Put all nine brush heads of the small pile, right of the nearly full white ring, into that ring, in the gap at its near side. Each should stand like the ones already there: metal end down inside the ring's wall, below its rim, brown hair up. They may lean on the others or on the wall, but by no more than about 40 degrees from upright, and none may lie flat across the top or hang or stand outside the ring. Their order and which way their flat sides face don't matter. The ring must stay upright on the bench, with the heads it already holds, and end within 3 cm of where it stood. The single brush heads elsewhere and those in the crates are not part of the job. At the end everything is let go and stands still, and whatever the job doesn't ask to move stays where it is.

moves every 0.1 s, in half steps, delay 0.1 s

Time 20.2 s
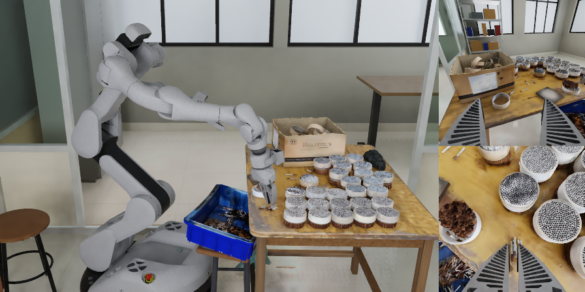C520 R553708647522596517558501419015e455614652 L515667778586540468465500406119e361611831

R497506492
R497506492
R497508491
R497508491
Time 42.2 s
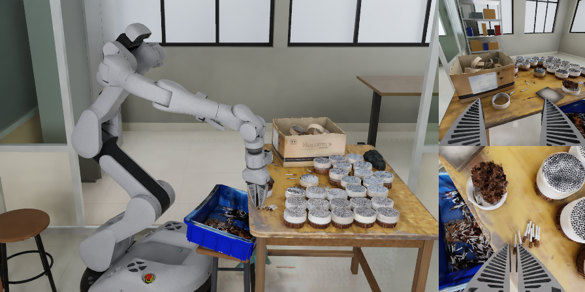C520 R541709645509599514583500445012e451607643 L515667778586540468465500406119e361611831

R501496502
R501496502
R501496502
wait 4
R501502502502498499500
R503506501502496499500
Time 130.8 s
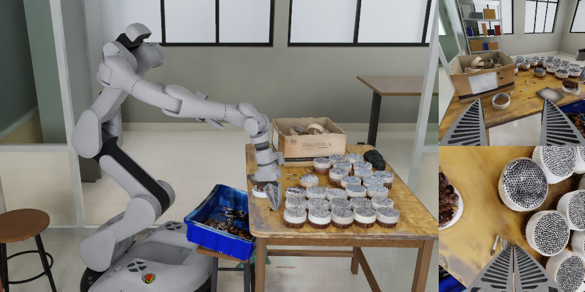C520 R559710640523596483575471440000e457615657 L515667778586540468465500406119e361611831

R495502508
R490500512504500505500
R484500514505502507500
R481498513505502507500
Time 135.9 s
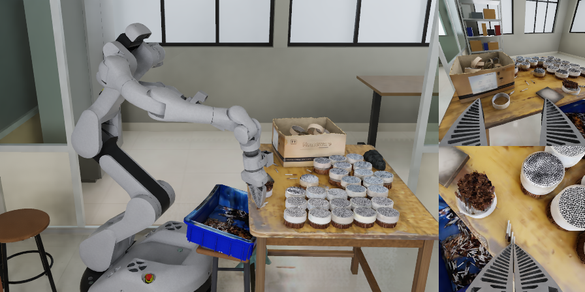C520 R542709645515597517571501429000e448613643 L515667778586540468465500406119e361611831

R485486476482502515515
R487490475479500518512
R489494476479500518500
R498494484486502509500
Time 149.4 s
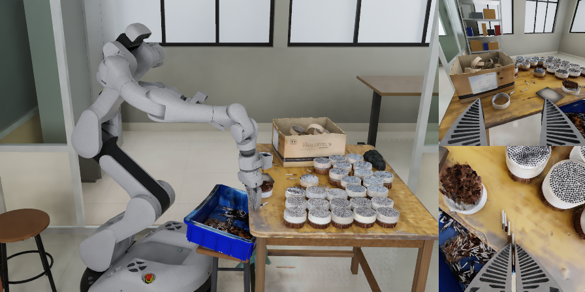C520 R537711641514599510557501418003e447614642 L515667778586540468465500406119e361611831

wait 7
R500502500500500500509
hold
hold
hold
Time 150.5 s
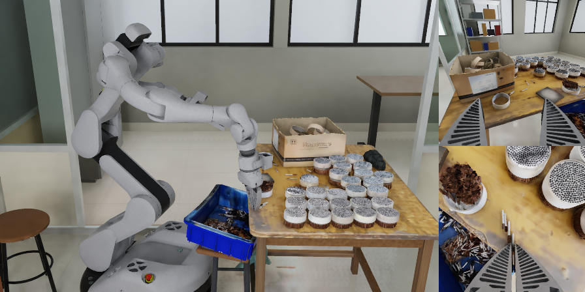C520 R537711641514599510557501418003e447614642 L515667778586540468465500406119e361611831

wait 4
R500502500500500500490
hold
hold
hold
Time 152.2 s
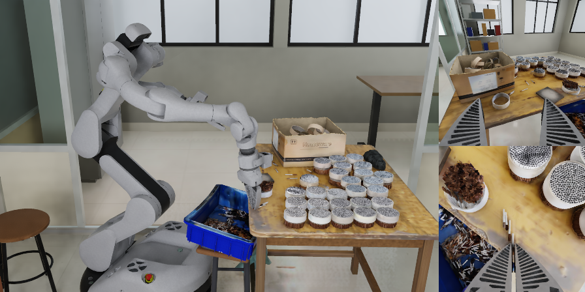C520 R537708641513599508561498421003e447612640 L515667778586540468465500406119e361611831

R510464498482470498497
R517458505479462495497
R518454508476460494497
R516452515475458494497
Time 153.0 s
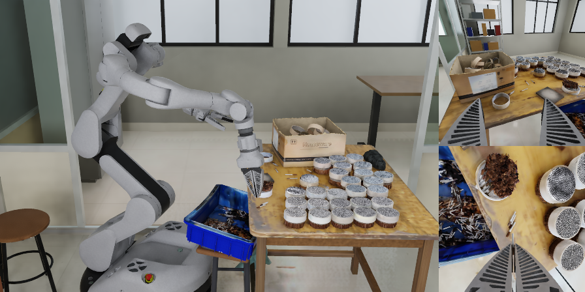C520 R540696644519597482590476465003e447602636 L515667778586540468465500406119e361611831

R514460539472458493497
R513464546474460493497
R512468545474464493497
R510472543476466492497
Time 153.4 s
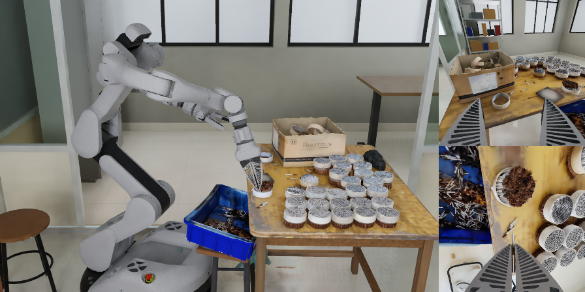C520 R542691651529591470595469497003e448596635 L515667778586540468465500406119e361611831

R510474545476468492497
R508476544476470492497
R508478546478470493497
R508480546478472493497
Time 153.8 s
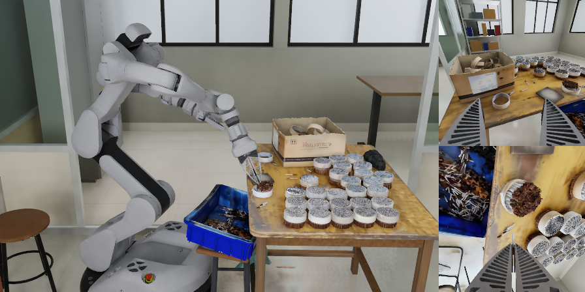C520 R542688659540583462591467524003e452591638 L515667778586540468465500406119e361611831

R508480544478472493497
R506482545478474493497
R505484543478476493497
R503486544478476493497
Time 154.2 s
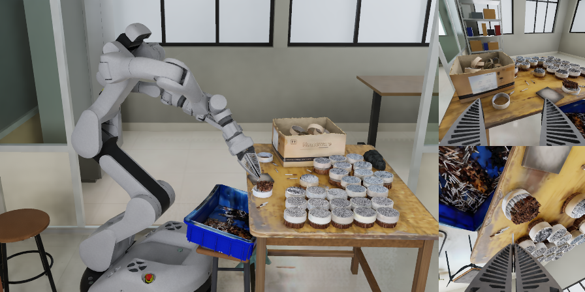C520 R543686666551575458584469545003e456587643 L515667778586540468465500406119e361611831

R501488542481476494497
R501490542481478494497
R502492540481480494497
R502496540481480494497
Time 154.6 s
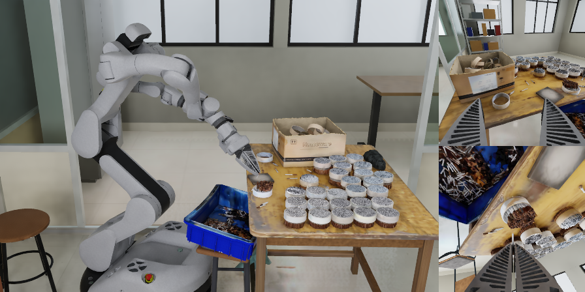C520 R543685673560567456574474562003e462584651 L515667778586540468465500406119e361611831

R500500536482482496497
R500504534482482496497
R503504531482484496497
R503508526482484496497
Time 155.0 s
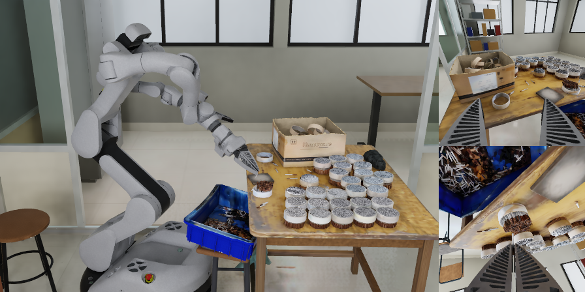C520 R542686680568558455564483575003e466584662 L515667778586540468465500406119e361611831

R503514525483484495497
R501516521484486497497
R500518517484488497497
R504518516484486497497
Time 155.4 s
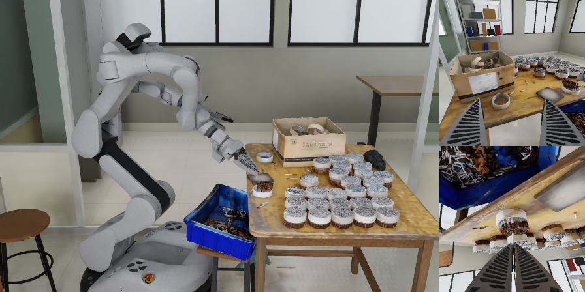C520 R543689683573552456557491582003e469587670 L515667778586540468465500406119e361611831

R500522511482488498497
R500520513482488498497
R502520516482486498497
R501518515487488499497
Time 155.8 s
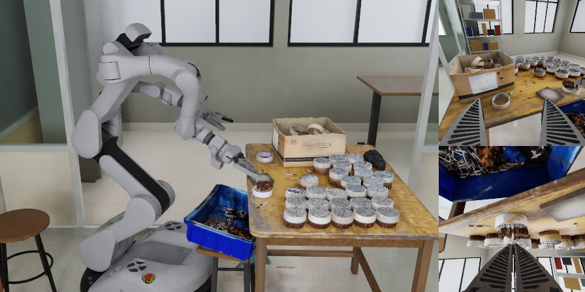C520 R543694684578544456548503588003e470592677 L515667778586540468465500406119e361611831

R501518515489492500497
R501510508494496500497
R500506504
hold
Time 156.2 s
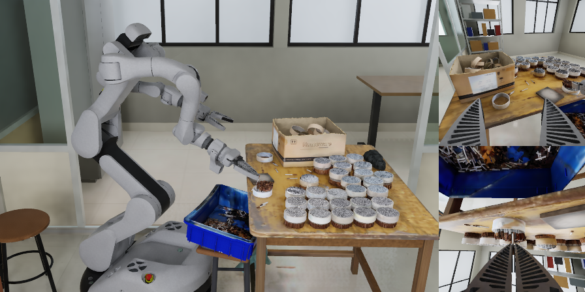C520 R543696686580542457544507589003e470594680 L515667778586540468465500406119e361611831

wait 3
R498508501500500500509
R498516501
R496520501
R494520502
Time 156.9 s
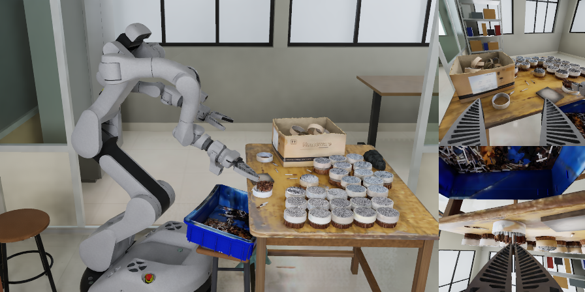C520 R543698686580542457544507589003e469596681 L515667778586540468465500406119e361611831

R494516502
R496512501
R498508501e496514489
R498504501e497512486
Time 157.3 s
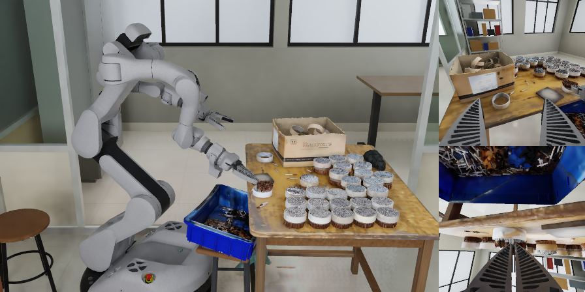C520 R542701687580542457544507590003e469599681 L515667778586540468465500406119e361611831

R497504497500502500514
R499502503502500499506
R500500504
hold
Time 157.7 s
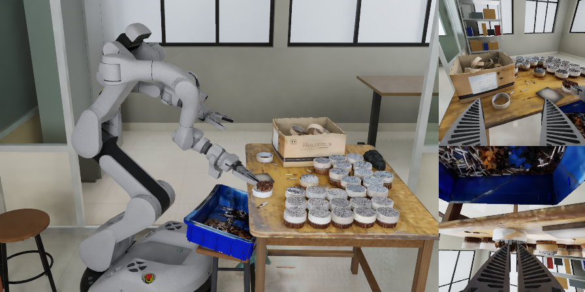C520 R542701686580541457544507589011e468600679 L515667778586540468465500406119e361611831

hold
hold
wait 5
R497498503501500502500
R493496505
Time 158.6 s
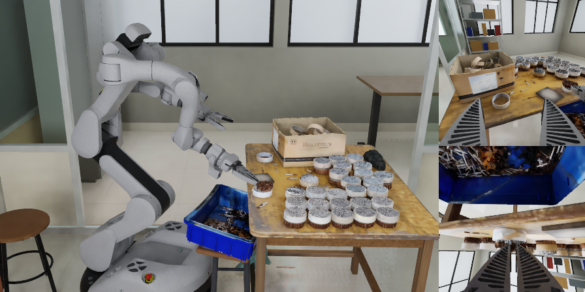C520 R542701687580542458544507590009e468600679 L515667778586540468465500406119e361611831

R487486505498500507500
R482478509500502511500
R480460503497502516500
R478448499497502520500
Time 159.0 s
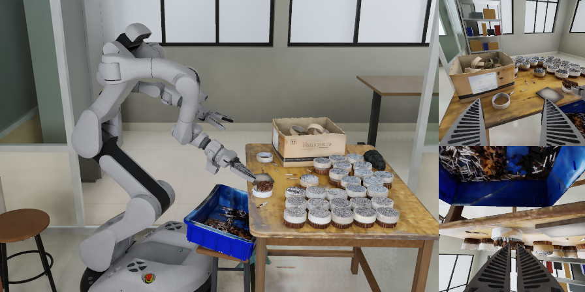C520 R539698690578547458543508590009e469594678 L515667778586540468465500406119e361611831

R489448481522528520505
R500452464544554516505
R505466432552572515500
R499482417555578516500e466494406
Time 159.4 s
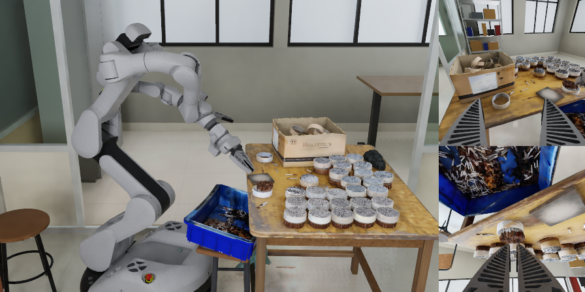C520 R537689689560566455563496578013e467585666 L515667778586540468465500406119e361611831

R497498405554582514500e465508421
R503500409553584510500
R499514404553588510500
R492524403551590511500
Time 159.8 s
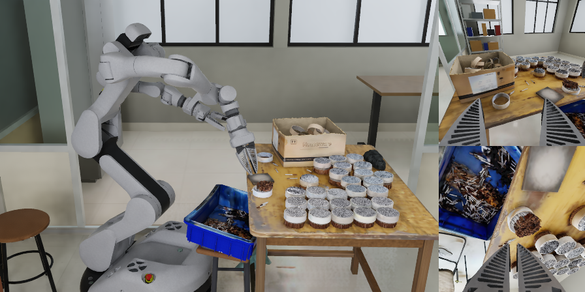C520 R538686673529587460595481526013e461587650 L515667778586540468465500406119e361611831

R489532406550588507500e472538465
R489538412548588504500e472536470
R499538417545584496500
R493550424543582495500
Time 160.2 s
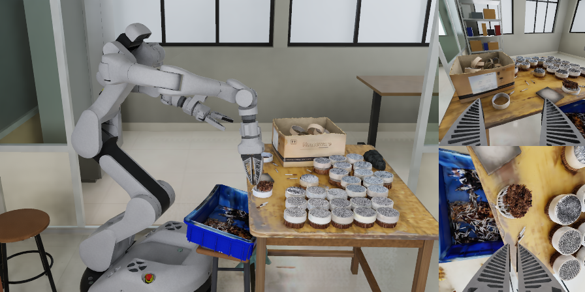C520 R539691654509599487588486455013e454597643 L515667778586540468465500406119e361611831

R484566438543578495500
R483574453540572492500
R478578470526546497500
R472578482513524501500
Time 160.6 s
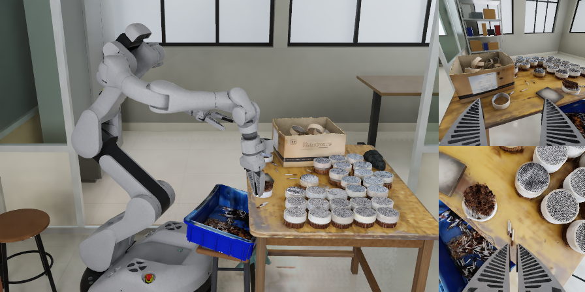C520 R539700645515599506560496420013e449608640 L515667778586540468465500406119e361611831

R487544500507508502500
R493518505
R496504508
R496504508
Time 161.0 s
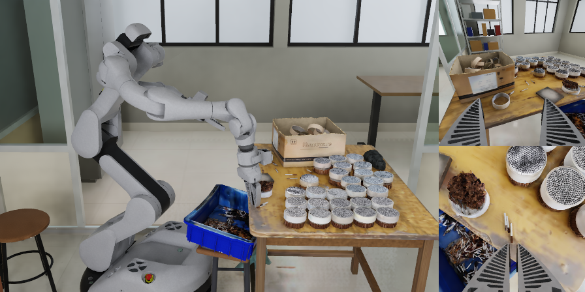C520 R537707643515598509554500416013e446613640 L515667778586540468465500406119e361611831

R498504505
R498504505
R498504505
R500502504
hold
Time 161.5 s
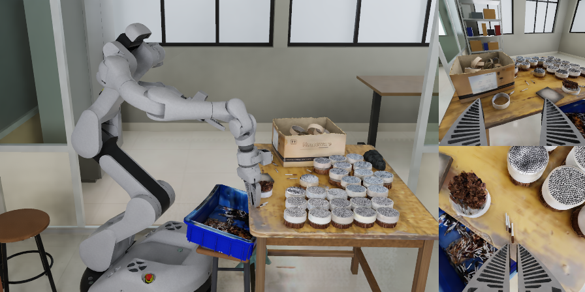C520 R537707644514598510554500416013e446613640 L515667778586540468465500406119e361611831

hold
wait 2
R507502506500498500500
R515504512500494500500
R521502511499494498500
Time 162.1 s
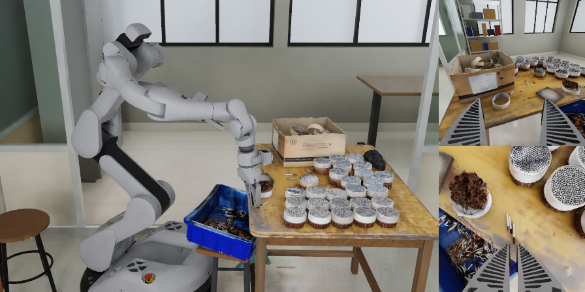C520 R537708645514598511555501417013e447613641 L515667778586540468465500406119e361611831

R524498506
R518500502
R513500500
R508502497
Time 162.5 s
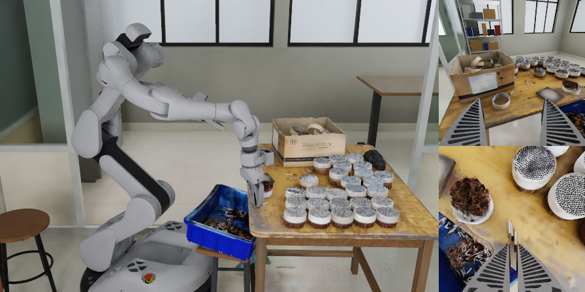C520 R540709647514598511557501418013e449613644 L515667778586540468465500406119e361611831

R505504496
R504504494
R502506493
R502504493
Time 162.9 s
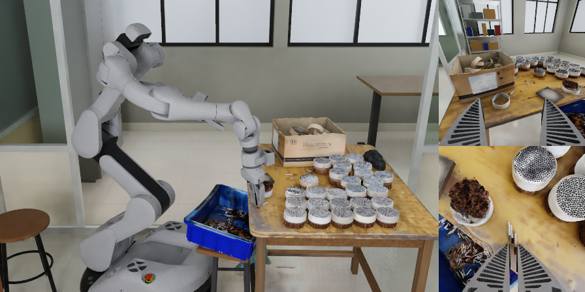C520 R541710648514598511557501418013e450613644 L515667778586540468465500406119e361611831

R502504493
R502504493
R502504493
R502504493e504490499
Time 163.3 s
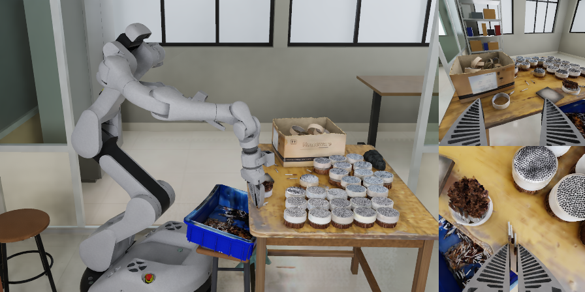C520 R541710648514598511557501418013e450614645 L515667778586540468465500406119e361611831

R502502493e503490497
R504500494
R502500495
R502500495
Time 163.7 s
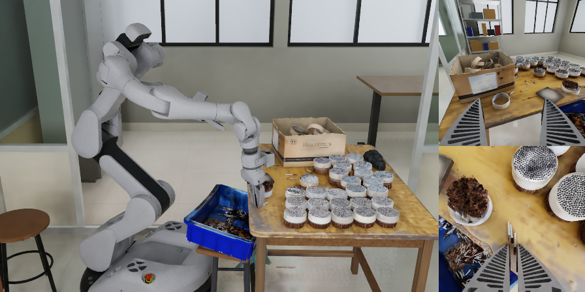C520 R541711647514598511557501418013e450613644 L515667778586540468465500406119e361611831

R502502495
R502502495
R502500495
R502500495
R502500495
R502502495
R502502495
R502500495
R502500495
R502500495
R502500495498498501495
R500502494498498501495
R500500496499500498495
R499500498500500500495
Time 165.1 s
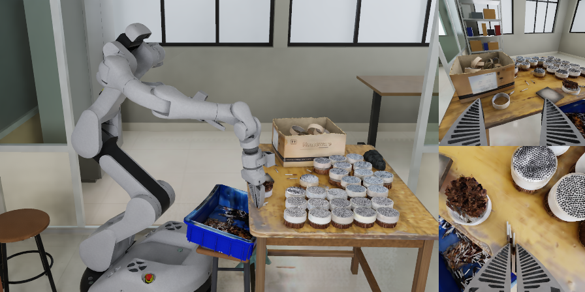C520 R541711647514598511557501418006e450612644 L515667778586540468465500406119e361611831

R499502496498500501495
R500500496
R500500496
R500500496
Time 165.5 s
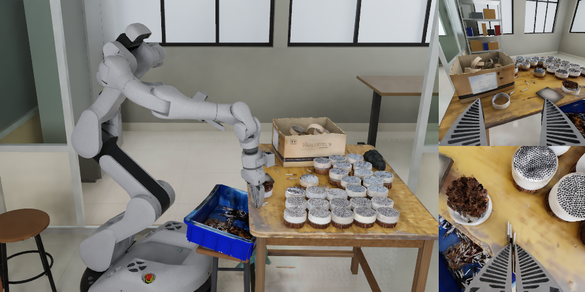C520 R541711647514598511557501418003e450613644 L515667778586540468465500406119e361611831

R500500496499500498509
R500500496
R500500496
hold
hold
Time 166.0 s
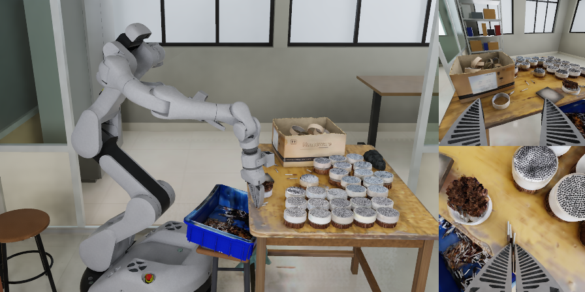C520 R541711647515598511558501418004e450613644 L515667778586540468465500406119e361611831

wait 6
R499500496498500501490
R499502496
hold
hold
hold
hold
R499498498
R499496498
R499490498
R499486498
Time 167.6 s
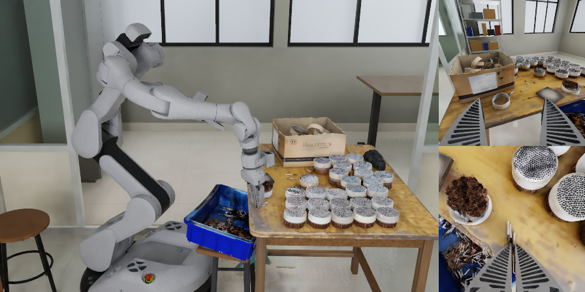C520 R541711647514598511557500418003e450612644 L515667778586540468465500406119e361611831

R501480497498496501497
R501478497496494501497
R508474497490486502497
R508474499486478503497
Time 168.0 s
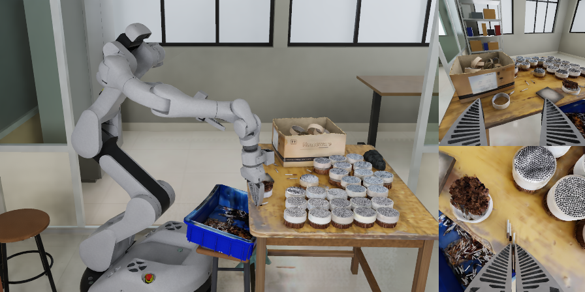C520 R540708646513599508560499420003e450610643 L515667778586540468465500406119e361611831

R512464504482470502497
R515458505480464503497
R517450511475454503497
R518444515471448502497
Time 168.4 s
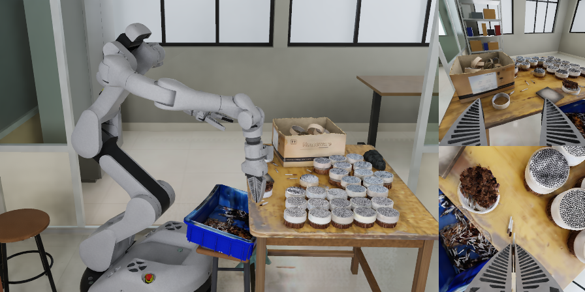C520 R541702645508600495578491438003e453604644 L515667778586540468465500406119e361611831

R516442522470446500497
R514446527471448498497
R509454531473450497497
R506460534474454499497
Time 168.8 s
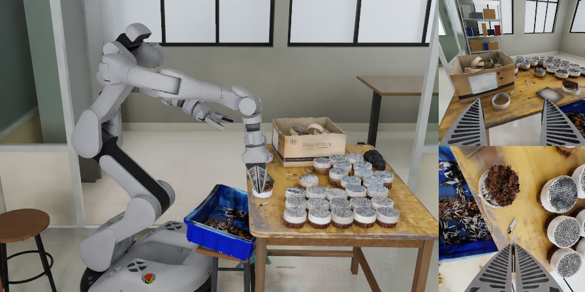C520 R543694648512597479593482468003e455596643 L515667778586540468465500406119e361611831

R505466537473454497497
R506470538473454497497
R502474540473454497497e509450507
R503474542473454495497e510450511
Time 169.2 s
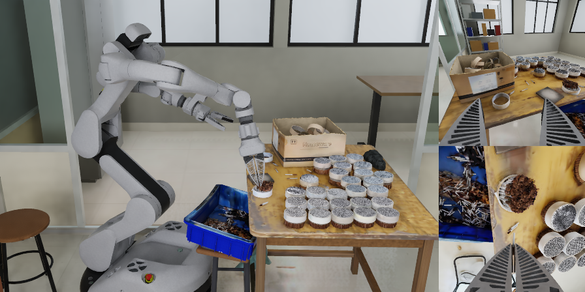C520 R542690655521592466598479502003e456589643 L515667778586540468465500406119e361611831

R504474545474456493497
R503476542474458493497
R499482537476462494497
R500484534478466493497
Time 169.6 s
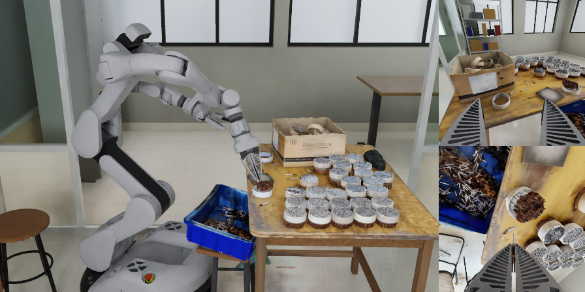C520 R542686664537583458590479538003e458581646 L515667778586540468465500406119e361611831

R499488532480468492497
R498490530481470494497
R498494529481474494497
R499496526481476494497
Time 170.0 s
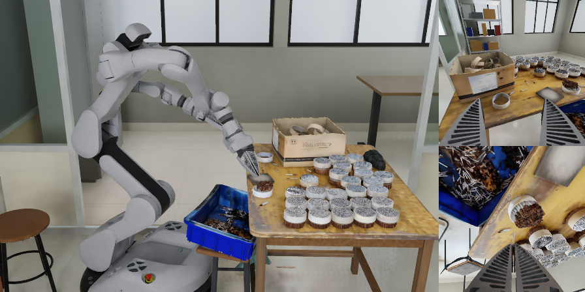C520 R541686669548576457581482556003e460577649 L515667778586540468465500406119e361611831

R499500526483476495497
R500500523485476495497
R501502519485478495497
R500504517485480495497
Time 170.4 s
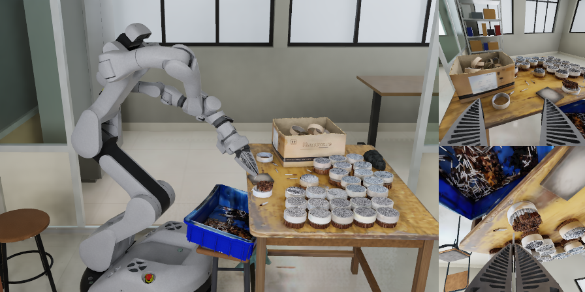C520 R541687674558569457569487572003e463576655 L515667778586540468465500406119e361611831

R502504516485480495497
R499506515485482495497
R499508515485482495497
R499510515486482497497
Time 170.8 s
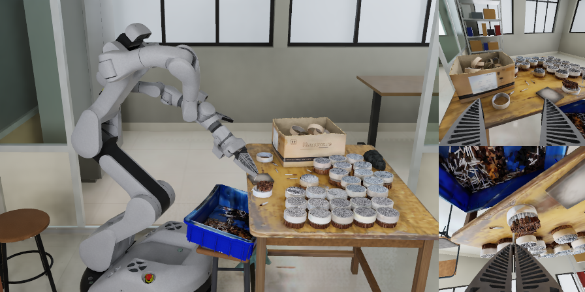C520 R541688676566562458559493581003e466576660 L515667778586540468465500406119e361611831

R500510513488482496497e506514515
R500510513488482496497e505516513
R493514505487486499497
R496512508488486496497
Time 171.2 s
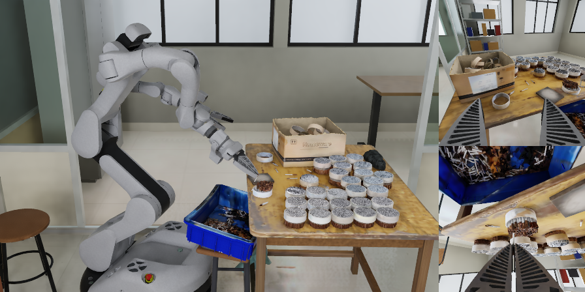C520 R541690678572557460550498587003e467578663 L515667778586540468465500406119e361611831

R501510508488486496497
R502508510488484496497
R503506509487484494497e504522511
R503508509487486494497e503526508
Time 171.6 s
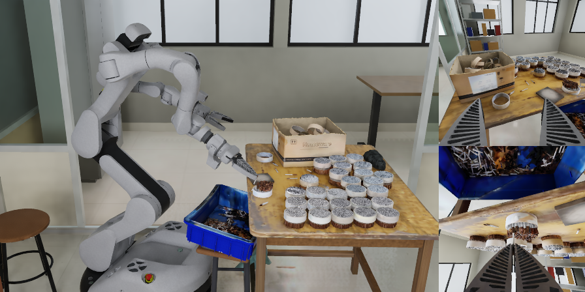C520 R541692680579551464538505592003e469581669 L515667778586540468465500406119e361611831

R498512501488488496497
R498510507488486496497
R499508509488486496497
R502508510488486496497e502522510
